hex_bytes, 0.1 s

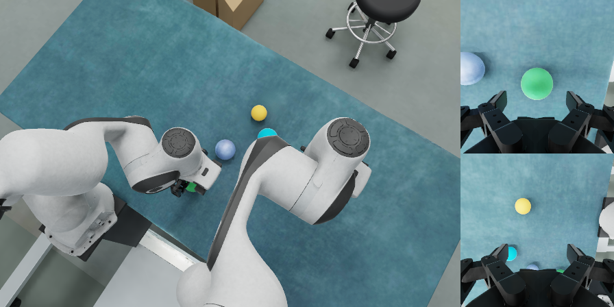R 184 949 207, -1 100 1, -54 1 -84, 85. L -106 1168 261, 0 100 0, -52 0 -85, 85. Camera 1264, 0 96 27, 100 0 0

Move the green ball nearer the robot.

800800800800800800003800800800800800800003
